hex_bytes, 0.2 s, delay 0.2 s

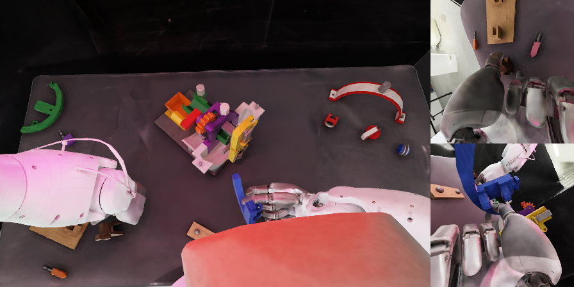R 66 711 139, -98 -12 -15, 16 -96 -25, 13, tips -43 -83 195, -42 -103 195, -25 -78 96, -5 -81 91, 14 -87 81. L -257 752 109, -65 76 3, 75 63 22, 58, tips -53 62 199, -52 130 199, -27 76 99, -5 79 94, 13 84 84. Camera 803, 0 93 37, 100 0 0

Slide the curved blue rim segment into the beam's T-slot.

7BD7E681D7BE591A9BFF88008008008008008008008008008008008008008008008008008008008008005C7800800800800800800800800800800800800800800800
